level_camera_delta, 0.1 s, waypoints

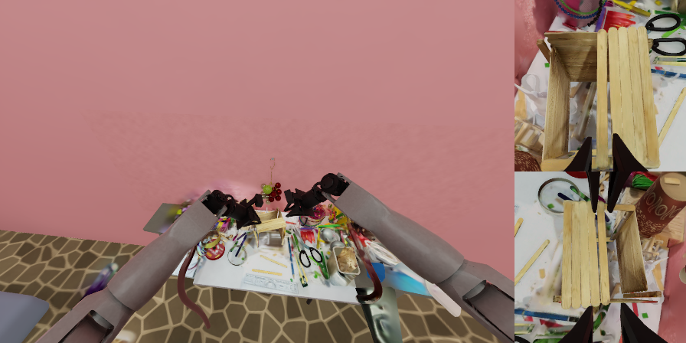R 120 583 438, -64 77 4, -15 -18 97, 20. L 2 618 425, 69 71 13, 18 0 -98, 15. Base. Camera 755, 0 65 76, 100 0 0

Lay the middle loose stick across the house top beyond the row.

R500501500501500500501 L500501499500500500501
